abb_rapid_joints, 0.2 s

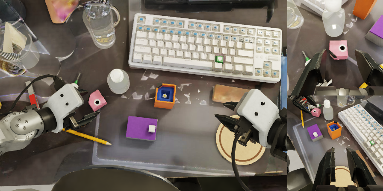R joints 3 -78 -2 -32 53 27 37, 225 -137 144, 35 69 -63, 89 -45 0, 21. L joints -47 89 -97 -17 -58 -19 2, 226 139 41, 52 -60 -60, -76 -65 0, 51. Camera 100 0 729, 23 3 -97, 14 -99 0
T_ROB_R: MoveAbsJ [3.4,-77.6,-2.0,-32.2,52.9,27.1,37.0], vmax, fine, tool0;
T_ROB_R: g_MoveTo 21.0;
T_ROB_L: MoveAbsJ [-46.9,89.1,-96.6,-17.1,-58.1,-18.8,1.8], vmax, fine, tool0;
T_ROB_L: g_MoveTo 50.8;

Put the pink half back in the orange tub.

T_ROB_R: g_MoveTo 20.5;
T_ROB_L: MoveAbsJ [-47.6,86.3,-96.1,-15.2,-58.8,-17.8,2.3], vmax, fine, tool0;
T_ROB_L: g_MoveTo 52.2;
